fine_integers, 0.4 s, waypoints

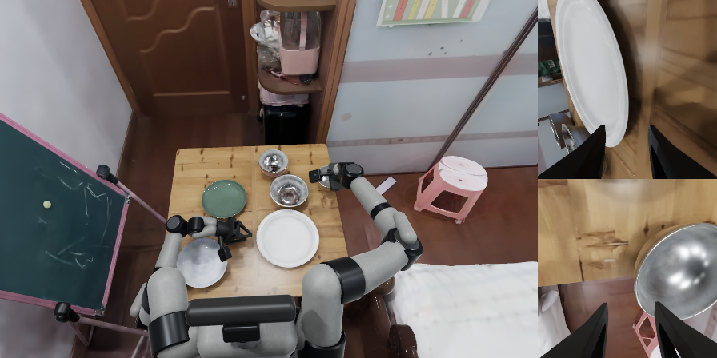R 540 -320 100, 17 1 -99, 99 -1 17, 36. L 372 22 47, -1 -79 -61, -1 61 -79, 33. Camera -124 -42 1148, 56 -2 -83, -5 -100 -1
54031,-32017,9953,21417,21279,1928,3616,37165,2240,4673,44,-28079,13759,3326

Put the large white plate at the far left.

54067,-32005,10064,21399,21287,1923,3606,37300,702,3662,-15,-28160,13746,3257
